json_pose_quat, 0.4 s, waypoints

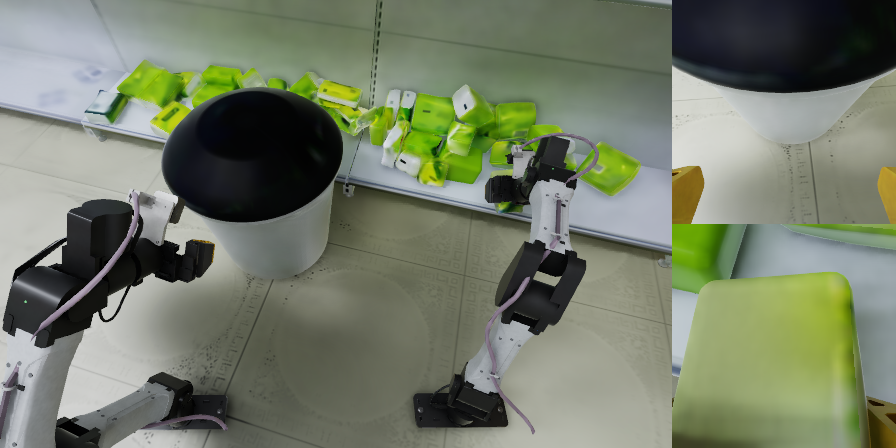R 474 -475 191, 56 -3 -82, -5 -100 0, 72. L 215 229 394, 74 -26 -62, -34 -94 -1, 88. Camera -160 -41 981, 57 0 -82, -1 -100 -1
{"right": {"position": [0.474, -0.475, 0.191], "rotation": [0.007, 0.955, -0.022, 0.296], "gripper": 0.072}, "left": {"position": [0.215, 0.229, 0.394], "rotation": [0.073, 0.887, -0.159, 0.428], "gripper": 0.088}}

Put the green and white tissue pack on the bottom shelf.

{"right": {"position": [0.510, -0.502, 0.171], "rotation": [0.003, 0.956, -0.028, 0.291], "gripper": 0.067}, "left": {"rotation": [0.072, 0.887, -0.160, 0.428]}}
